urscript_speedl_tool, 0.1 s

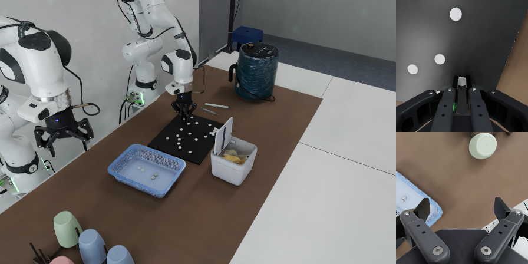R -374 622 689, 0 100 0, -95 0 -30, 88. L -58 920 1300, 0 100 0, -98 0 21, 13. Camera 943, 1 62 79, 100 -1 0

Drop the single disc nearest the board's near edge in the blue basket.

speedl(in_tool([0.000, 0.000, 0.000, 0.00, 0.00, 0.00]), a=5) # right
rq_move(0) # right
speedl(in_tool([0.002, 0.000, -0.005, 0.00, 0.00, 0.00]), a=5) # left
rq_move(255) # left
